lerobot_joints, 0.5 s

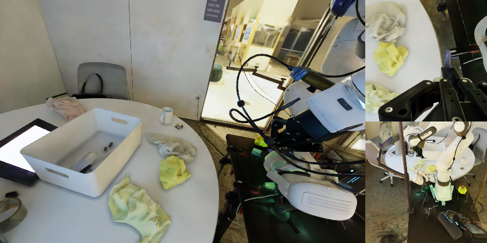R joints 67 -33 -7 -154 -25 102 -5, 215 199 360, 17 -42 -89, -95 19 -27, 8. Camera 454 548 594, 5 -85 -53, -98 -15 14
{"j1.pos": 67.3, "j2.pos": -32.7, "j3.pos": -6.5, "j4.pos": -153.5, "j5.pos": -24.6, "j6.pos": 102.2, "j7.pos": -4.5, "grip.pos": 9}

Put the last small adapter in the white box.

{"j1.pos": 59.5, "j2.pos": -18.7, "j3.pos": -12.6, "j4.pos": -143.7, "j5.pos": -30.0, "j6.pos": 108.7, "j7.pos": -13.9, "grip.pos": 0}
